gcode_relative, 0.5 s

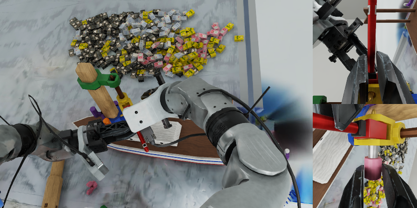R 368 -5 166, 36 66 -65, 60 37 71, 19. L 306 16 165, 28 -96 0, 1 0 -100, 9. Camera 0 -198 717, 53 25 -81, 14 -97 -21

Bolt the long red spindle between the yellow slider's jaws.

T1 G91 G1 X-4.6 Y7.4 Z-0.2 A0.0 B0.0 C0.0 S0.0
T2 G91 G1 X0.0 Y0.0 Z-0.3 A0.0 B0.0 C0.0 S0.0
